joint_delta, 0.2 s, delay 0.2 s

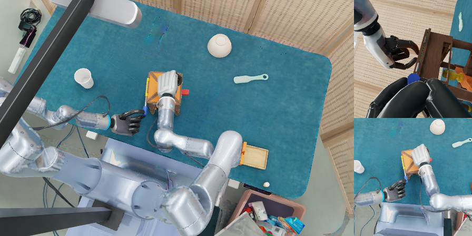R joints 58 -108 36 -105 -22 76 -115, 434 -21 167, 20 5 -98, 80 57 19, 14, tips -19 92 112, -40 105 142, -39 76 93, -50 75 74, -64 75 60. L joints -33 -80 -18 -116 17 17 -75, 300 46 157, 83 -53 18, 5 -26 -96, 14, tips 9 97 115, 33 107 146, 30 72 85, 43 78 70, 57 75 56. Camera 7 -193 1224, 28 10 -95, 34 -94 0

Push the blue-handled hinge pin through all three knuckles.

R499501499500505498499504t500500500i500500500 L495502496509497491497486t500500500i500499500r500500500
